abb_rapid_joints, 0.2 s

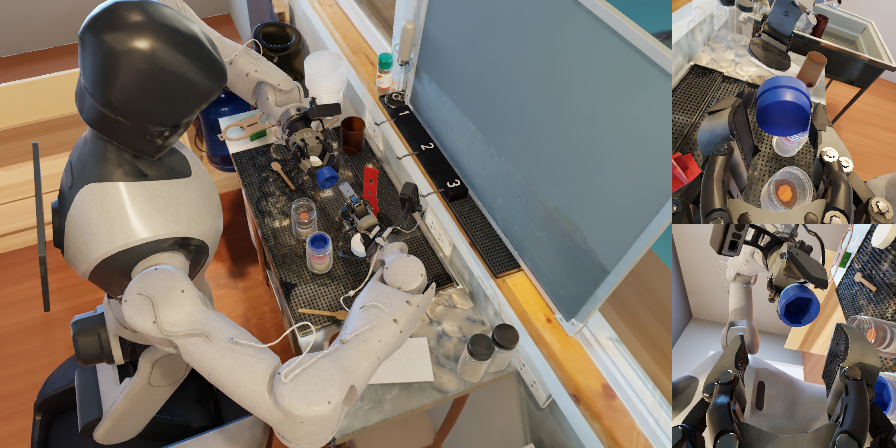R joints 20 -32 -24 -97 84 -26 55, 394 -63 237, -8 100 0, 26 2 -97, 66. L joints -31 -29 36 -114 -8 -35 7, 374 31 222, 11 -98 -15, -95 -15 27, 43. Camera 106 -749 1082, 22 58 -78, 93 -36 0
T_ROB_R: MoveAbsJ [20.0,-31.9,-23.8,-97.2,83.8,-25.6,54.7], vmax, fine, tool0;
T_ROB_R: g_MoveTo 66.2;
T_ROB_L: MoveAbsJ [-30.7,-29.3,35.8,-114.3,-7.8,-35.2,6.5], vmax, fine, tool0;
T_ROB_L: g_MoveTo 43.3;

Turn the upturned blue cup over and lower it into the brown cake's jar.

T_ROB_R: MoveAbsJ [19.1,-31.7,-22.7,-97.4,83.5,-25.2,54.4], vmax, fine, tool0;
T_ROB_R: g_MoveTo 66.8;
T_ROB_L: MoveAbsJ [-28.3,-31.1,34.7,-112.6,-5.7,-36.1,11.6], vmax, fine, tool0;
T_ROB_L: g_MoveTo 0.0;
